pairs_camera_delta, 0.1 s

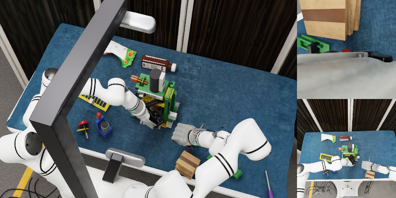R 164 188 1555, 34 64 69, -77 -24 59, 17, tips -14 81 138, -25 116 136, -27 81 80, -45 84 77, -63 89 72. L 55 20 1565, 69 -55 46, -4 62 79, 17, tips 11 83 137, 24 119 137, 30 85 81, 49 88 78, 67 93 74. Camera 1502, 0 -50 -87

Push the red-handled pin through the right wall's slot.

R: position x=+2 y=-17 z=-5 rotation rx=-1.9 ry=+2.4 rz=-10.2 grip=-17 thumb thumb_x=+0 thumb_y=+0 thumb_z=+0 middle middle_x=+0 middle_y=+0 middle_z=+0 little little_x=+0 little_y=+0 little_z=+0 | L: rotation rx=+0.1 ry=-0.1 rz=+0.0 grip=-17 index index_x=+0 index_y=-1 index_z=+0 ring ring_x=+0 ring_y=+0 ring_z=+0
